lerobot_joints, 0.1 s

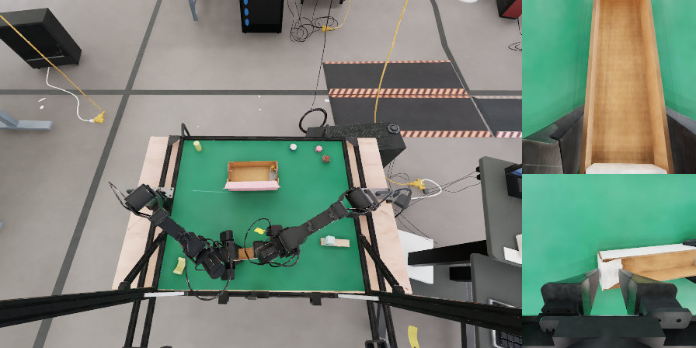R joints 28 125 94 -47 4 112, -204 -43 31, -3 22 -98, -8 97 22, 25. L joints -42 113 55 1 -32 -39, -216 90 11, 8 -70 -71, -99 -10 -1, 45. Camera -302 -5 1027, 41 1 -91, 1 -100 -1
{"right_j1.pos": 28.1, "right_j2.pos": 125.4, "right_j3.pos": 94.4, "right_j4.pos": -47.2, "right_j5.pos": 4.1, "right_j6.pos": 112.4, "right_grip.pos": 31, "left_j1.pos": -42.0, "left_j2.pos": 113.4, "left_j3.pos": 54.6, "left_j4.pos": 1.2, "left_j5.pos": -32.2, "left_j6.pos": -38.7, "left_grip.pos": 56}

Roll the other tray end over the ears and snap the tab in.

{"right_j1.pos": 26.8, "right_j2.pos": 132.7, "right_j3.pos": 106.1, "right_j4.pos": -59.4, "right_j5.pos": 0.5, "right_j6.pos": 111.2, "right_grip.pos": 18, "left_j1.pos": -42.0, "left_j2.pos": 113.4, "left_j3.pos": 54.6, "left_j4.pos": 1.2, "left_j5.pos": -32.2, "left_j6.pos": -38.7, "left_grip.pos": 50}
